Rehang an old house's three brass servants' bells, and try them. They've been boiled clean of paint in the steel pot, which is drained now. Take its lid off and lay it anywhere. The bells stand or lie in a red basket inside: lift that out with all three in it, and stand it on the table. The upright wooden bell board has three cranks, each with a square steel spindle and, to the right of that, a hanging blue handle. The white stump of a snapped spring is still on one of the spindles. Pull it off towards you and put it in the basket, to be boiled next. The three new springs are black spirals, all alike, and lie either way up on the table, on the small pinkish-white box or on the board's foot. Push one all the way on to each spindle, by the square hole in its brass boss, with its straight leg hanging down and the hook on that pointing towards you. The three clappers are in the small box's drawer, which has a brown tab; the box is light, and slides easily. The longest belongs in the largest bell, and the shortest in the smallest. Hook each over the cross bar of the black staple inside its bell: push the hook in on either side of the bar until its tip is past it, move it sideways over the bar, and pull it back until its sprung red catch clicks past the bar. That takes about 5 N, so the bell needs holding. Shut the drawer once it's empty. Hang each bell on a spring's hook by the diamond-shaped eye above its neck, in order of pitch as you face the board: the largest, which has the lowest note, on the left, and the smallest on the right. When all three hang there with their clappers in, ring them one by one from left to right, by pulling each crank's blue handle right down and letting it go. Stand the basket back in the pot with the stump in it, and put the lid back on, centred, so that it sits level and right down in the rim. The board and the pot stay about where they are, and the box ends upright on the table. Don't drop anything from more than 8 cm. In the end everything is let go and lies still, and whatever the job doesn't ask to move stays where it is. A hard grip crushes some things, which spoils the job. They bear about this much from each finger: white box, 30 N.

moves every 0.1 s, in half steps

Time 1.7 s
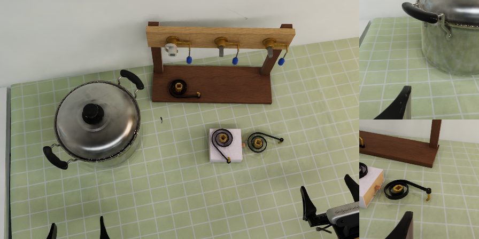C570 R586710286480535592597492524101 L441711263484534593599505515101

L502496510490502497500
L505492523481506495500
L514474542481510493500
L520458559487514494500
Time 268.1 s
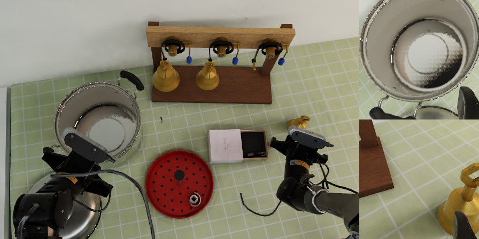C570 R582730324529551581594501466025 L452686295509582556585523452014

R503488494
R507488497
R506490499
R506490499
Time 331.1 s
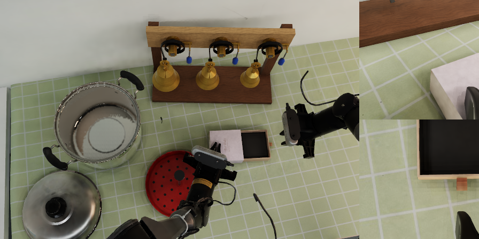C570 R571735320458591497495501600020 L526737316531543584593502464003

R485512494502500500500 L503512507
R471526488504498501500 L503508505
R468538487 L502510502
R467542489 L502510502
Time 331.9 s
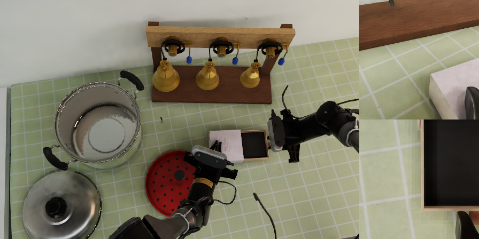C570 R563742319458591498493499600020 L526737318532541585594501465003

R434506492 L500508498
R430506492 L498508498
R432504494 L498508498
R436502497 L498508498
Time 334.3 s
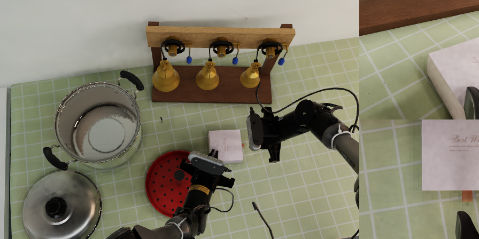C570 R549734317459591498494499600020 L523735311531548582593500464003

L505456507513498494500
L505456507513500494500
L505462507511498496500
L501474506508498497500
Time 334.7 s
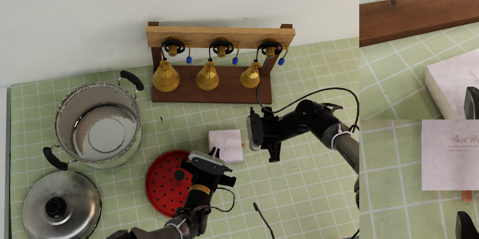C570 R549734317459591498494499600020 L524731311532544584593500464003

L501486504
L502492502
L502496502
hold
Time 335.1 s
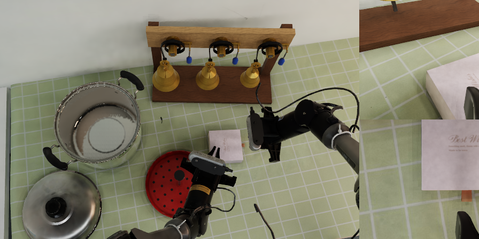C570 R549734317459591498494499600020 L524730312532543585594501465003

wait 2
R485490508505510505500 L497474510504498499500
R469480516511518510500 L491448519506496499500
R458472522514526514500 L485426522508494497500
R454472526514530516500 L481420519508492497500
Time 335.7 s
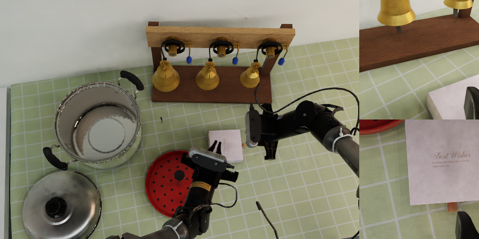C570 R545730320455589507502494600020 L524720314531538587594501466003

R456474524512532516500 L477424517508492499500
R453474527512534516510 L466430511508494499500
R449470529514536516510 L457432506508494497500
R458478524510530514506 L464450501507496497500
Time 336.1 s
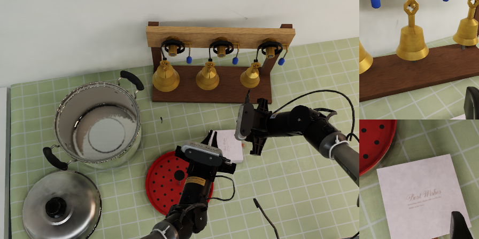C570 R538725325450584522520487597030 L519706316528531591595500470003

R464480523510530514500 L454460493506496499500
R465480521510530514500 L445462488506494499500
R464478523512530514500 L438456485508494499500
R464476525512530516500 L432454482510494498500
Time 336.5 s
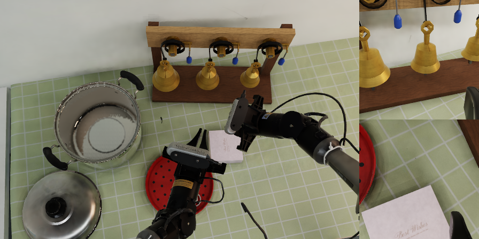C570 R532720329449579534535483592030 L512697314527526593596499473003

R466478525512528516500 L426458479510492498500
R468478524512528516500 L424460479510494498500
R477484519508522511500 L444472484508496497500
R477486517508524511500 L444470482510496498500
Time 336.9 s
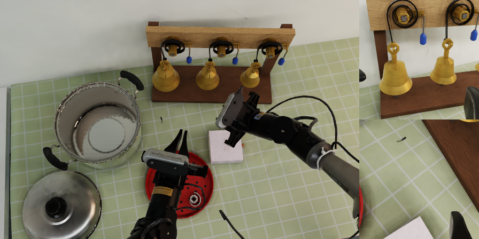C570 R527717332448573545548481586030 L501690311524519595597498476003

R475484519510524514500 L438468479511496496500
R472482524512526514500 L429462475513494494500
R481488519508522511500 L446470482511496496500
R481490519508522511500 L448468482511496496500
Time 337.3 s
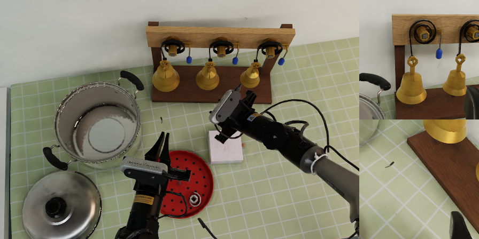C570 R523713335449566555559481578030 L491683307521511597598496479003

R476490523510522512500 L442462481511496496500
R472488526514524514500 L434456478513494496500
R480494523510520512500 L454472483507496497500
R480492523510522514500 L458474484506498499500
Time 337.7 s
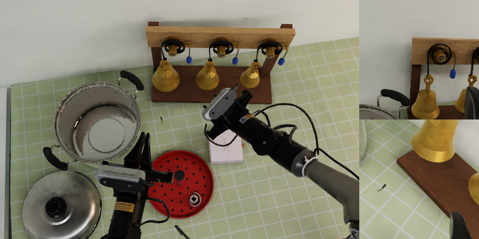C570 R519711338451559564569481570030 L481674304517503598598493483003

R478490523512522514500 L452468483508496499500
R476488527514524514500 L444460480510494498500
R481490521512518512500 L458470484508496499500
R481492521512520514500 L458470484508496499500
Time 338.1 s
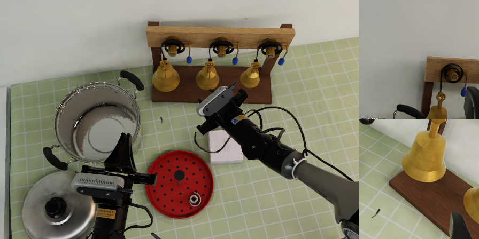C570 R516708341454552572577482561030 L472666302513495599599491486003

R480492523512522516500 L452468481508494501500
R476488525516522516500 L445462478510492499500
R483490520512518512500 L460474484506496499500
R487490520512518514500 L460476482506494499500
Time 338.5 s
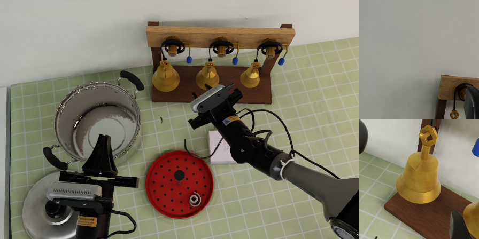C570 R512706344458543580584485553030 L463658298508487599599490491003

R487490522514520516500 L455472477507492497500
R484490526515522518500 L446464472509490495500
R487492520512518512500 L461474478507492497500
R489490521514518512500 L463472478507492497500
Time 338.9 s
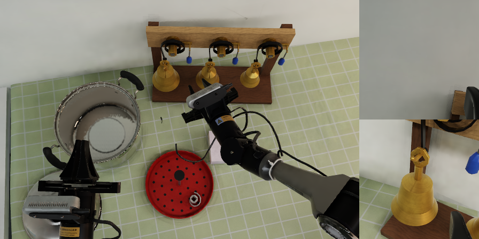C570 R510704348462535586589489543030 L455652294501481598599488497003

R490490525514520514500 L457462473511490496500
R490490529516522516500 L448452468513488494500
R495494521512518514500 L461462476509492495500
R494496525512518514500 L465460477509492495500
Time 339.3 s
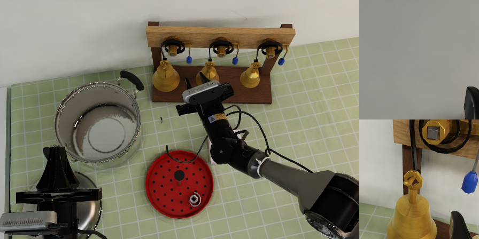C570 R508702352468526591594494534030 L447643289493473596599484503003

R493496531512518514500 L461456474509490495500
R493496533514518514500 L459452474509488495500
R493502546511514510500 L463458476509488495500
R492508555506510503500 L469462479507490497500
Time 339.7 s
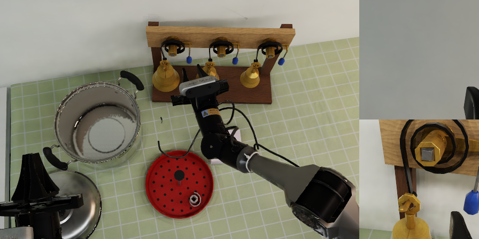C570 R506701358473518595596500528030 L440634283485466593598480509003

R494510542504506501500 L481480489502494498500
R501514536 L492494497
R499518534 L499504504
R496516524 L501506504
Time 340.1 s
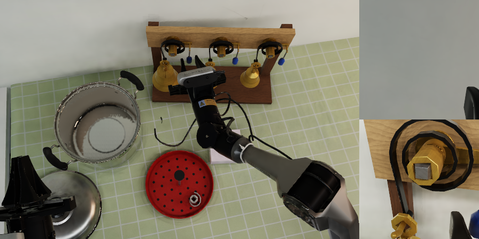C570 R505702364475517595597502526030 L438632282483464592597479510003

R498514512 L501506504
R499514504 L501506504
R502512502 L501504504
R502512502 L501502504
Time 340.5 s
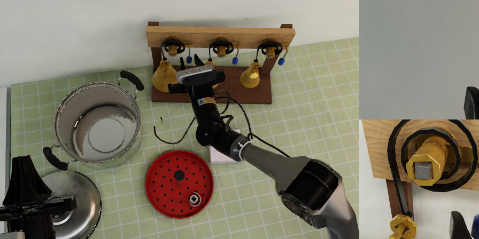C570 R505703365475517595597501526030 L438632282483465592597480510003

R502508502 L500502502
R502504502500502498469
R502500502500502498469
R502498500500502500484
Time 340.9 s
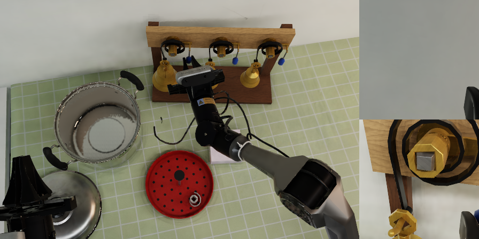C570 R505704365475518595597499526014 L438632282483465592597480510003

R502498500500502500486
R502498500500500500486
R502498500500500500486
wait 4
R498514500
R494524497
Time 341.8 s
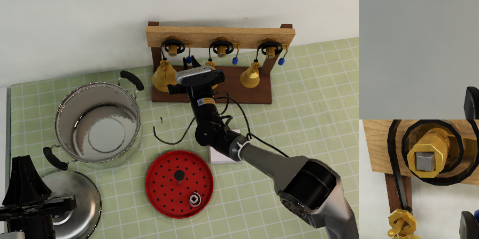C570 R505704365475518595597499525014 L438632282483465592597480510003

R494530497
R494534497
R494540497
R494544497
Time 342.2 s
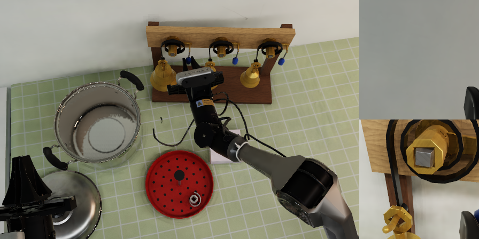C570 R505705365476516596597502524014 L438632282483465592597480510003

R494542497499498494490
R494544497499496494490
R494544497499496492490
R496548497497496492490
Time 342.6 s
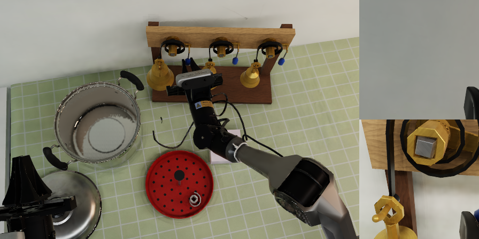C570 R504706365476515596597504524014 L438632282483465592597480510003

R496546497498496490490
R496542497496496489490
R498540498496498489490
R498540498496498489490
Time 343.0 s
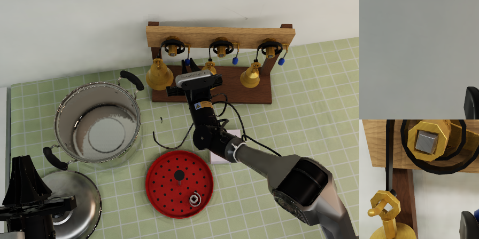C570 R504707365476514596597504524014 L438632282483465592597480510003

R498540498496496489490
R498540498496496489490
R498536498495498491490
R498530498495498491490
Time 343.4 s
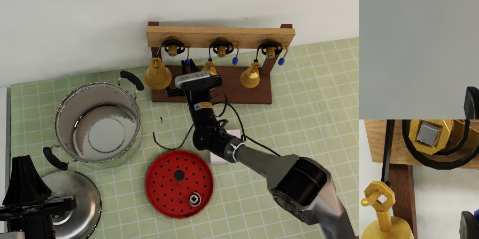C570 R504708365476514596597502524014 L438632282483466592597480510003

R498530498495498493490
R498530498495498493490
R498530498495498493490
R498530498495498493490
R498530498495498493490
R498530498495498493490
R498530498495498493490
R498530498493496493490
R498530498493496493490
R498530498493498493490
R498530498493498493490
R498530498493496493490
R498530498495496493490
R498530498493498493490
R498530498493498493490
R498530498493496493490
R498530498493496493490
R498530498493498495490
R498530498493496495490
R498530498493496493490
R498530498493498495490
R498530498493496495490
R498530498493496493490
R498530498493498495490
R498530498493498495490
R498530498493496493490
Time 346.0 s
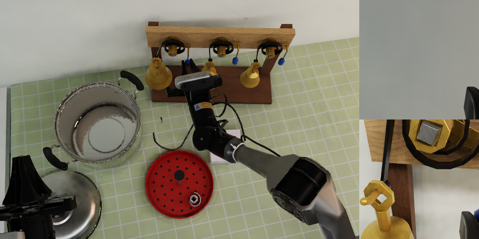C570 R504708365476513596597502524014 L438632282483466592597480510003

R498530498493496493520
R498530498493496495520
R498530498493496495514
R497504495
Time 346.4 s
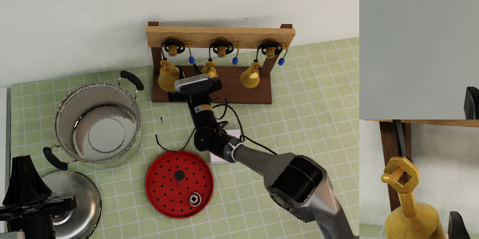C570 R505716365475520595597498526032 L438632282483466592597480510003

R496476497503500505500
R496472499505502505500
R496474499505502505500
R503466478505502505500
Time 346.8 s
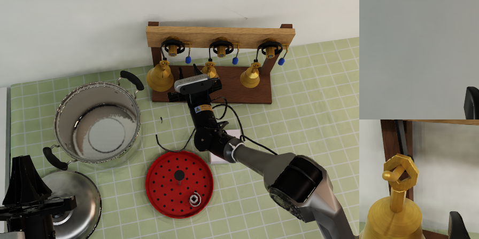C570 R505715365475520595597498526032 L438632282483466592597480510003

R512462459503502505500
R519470438501504504500
R523484429499506504500
R532502436499512504500
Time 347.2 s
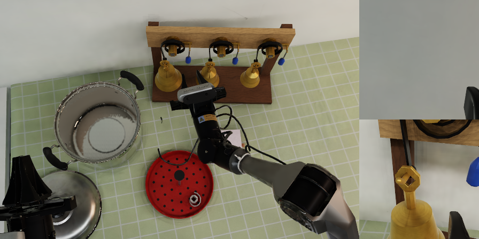C570 R507709356476518595597497525032 L438632282483466592597480510003

R540512449499516504500
R560504475499522504500
R578494495497524504500
R587478501499524504500
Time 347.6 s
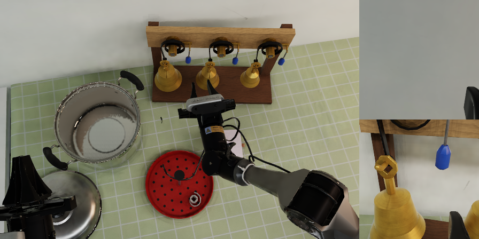C570 R515709351484518597599499516032 L438632282483466592597480510003

R592470504500524502500
R580472504500522502500
R577476511500520500500
R580476520500518498500
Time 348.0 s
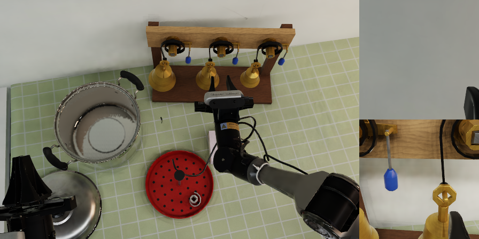C570 R527703352494517598600500506032 L438632282483466592597480510003

R562486517498514498500
R545494523498510498500
R532500529498508498500
R522508544
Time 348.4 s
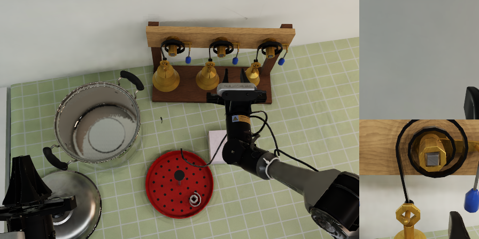C570 R535701356500516599600500500032 L438632282483466592597480510003

R510510556
R500516553
R497520546
R496518528
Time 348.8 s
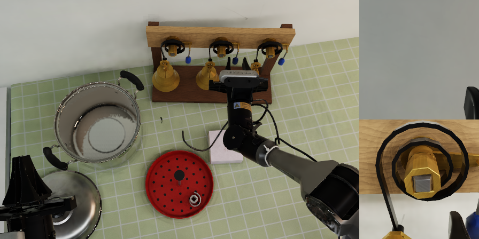C570 R536701364502516599600500498032 L438632282483466592597480510003

R496516516
R495514507498498498468
R497514506498498498468
R497512506498498500483
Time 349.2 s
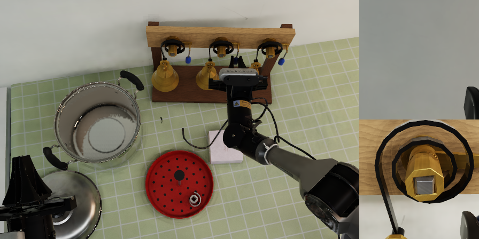C570 R536701365501516599600500499013 L438632282483466592597480510003

R497512506498500500488
R497512504498500498488
R497510504498498498488
R495524503
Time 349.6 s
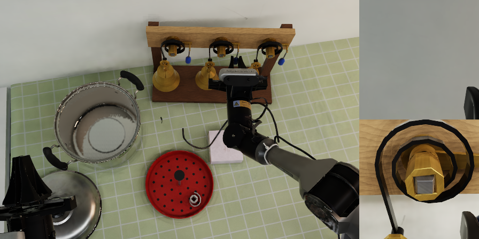C570 R536701365501516599600501499013 L438632282483466592597480510003

R493534503
R494538501
R494538501
R494536501
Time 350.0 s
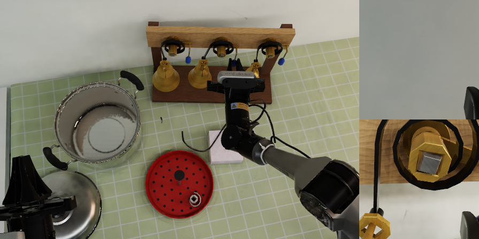C570 R535705365501516599600502499013 L438632282483466592597480510003

R496534501
R498530502
R498534502495498495490
R498540502495498495490
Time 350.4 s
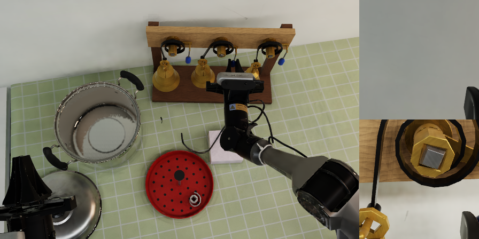C570 R535705365501514599600502498013 L438632282483466592597480510003

R498544502493498495490
R500542502493498495490
R500542502491498493490
R500542502491498493490
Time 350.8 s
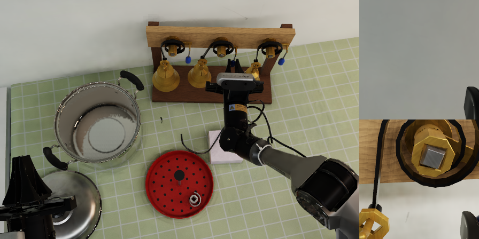C570 R535705365501513599600503498013 L438632282483466592597480510003

R500542502491498493490
R500542502491498493490
R500542502491498493490
R500542502491498493490
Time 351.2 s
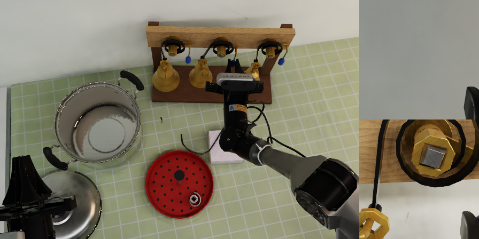C570 R535705365501513599600503498013 L438632282483466592597480510003

R500542502491498493490
R500542502491496493490
R500542502491496493490
R500544502489498492490
R500544502489498492490
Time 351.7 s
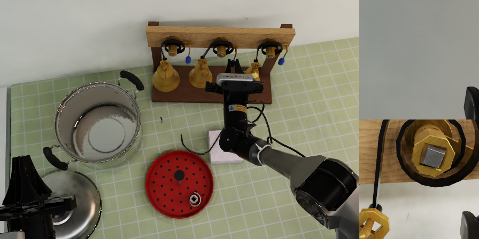C570 R535705365501512599600503498013 L438632282483466592597480510003

R500542502489498492490
R500542502489498492490
R500542502489496492490
R500500500500500500490
hold
R500506500
R500506500
R500506500
R500506500
R500506500
R500506500
R500506500
R500506500
R500506500
R500506500
R500506500
R500506500
R500506500
R500506500
R500508500
R500506500
R500506500
R500506500498500498521
R500508500498500498521
R500508500498500498515
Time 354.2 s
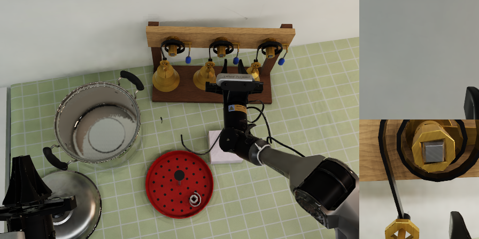C570 R534706365501512599600503498031 L438632282483466592597480510003

hold
hold
hold
hold
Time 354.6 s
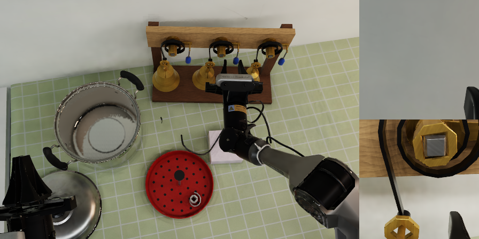C570 R534706365501513599600502498032 L438632282483466592597480510003

R501490478
R500484458
R509478439
R513470425500500502500
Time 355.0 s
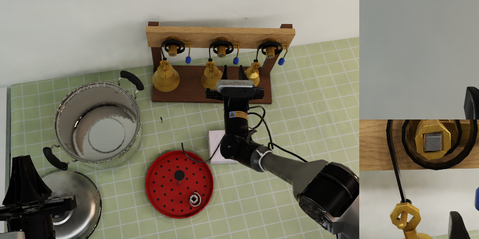C570 R535705359500514599600501499032 L438632282483466592597480510003

R542472435
R566476451498502502500
R583484472498502500500
R591486487
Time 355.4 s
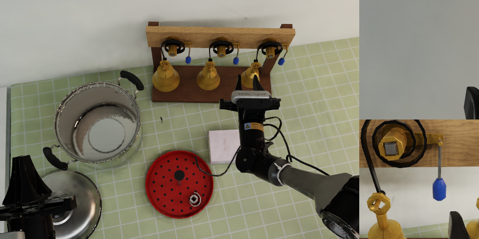C570 R545702351501515599600500499032 L438632282483466592597480510003

R590492495498500500500
R586496505
R583498514496498499500
R565500514
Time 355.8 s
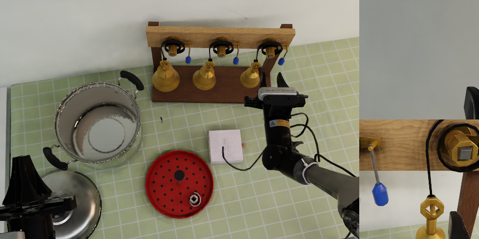C570 R559701353502517599600498498032 L438632282483466592597480510003

R548500517
R537502524
R525504538
R513506550
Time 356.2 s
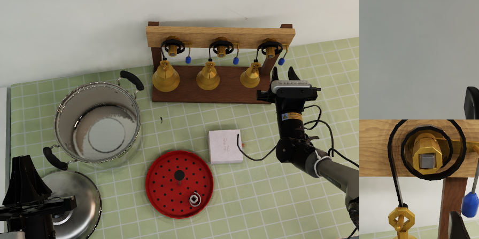C570 R566702358501517599600498499032 L438632282483466592597480510003

R503508551
R500510544
R498508526
R498504514
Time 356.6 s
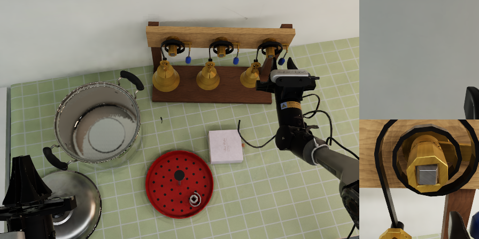C570 R566703365501517598600498500032 L438632282483466592597480510003

R499502504498500502468
R500500502498500502468
R500500502500500502482
R500500502500502502487
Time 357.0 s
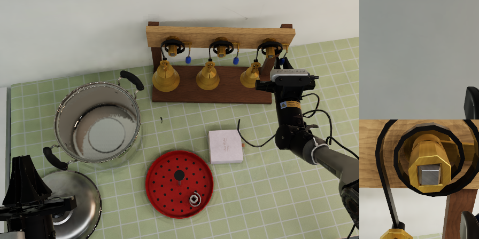C570 R566703365501518598600498500013 L438632282483466592597480510003

R500500502500502502487
R500500502500500502487
R498514500
R496524499
R494528499
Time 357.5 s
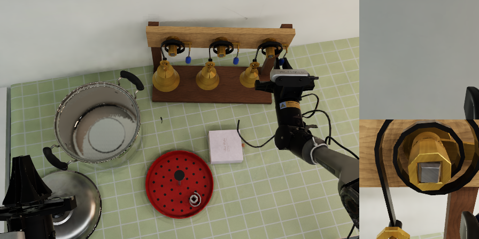C570 R565704365501518598600500499013 L438632282483466592597480510003

R494532499
R496530499
R496528499
R498524500
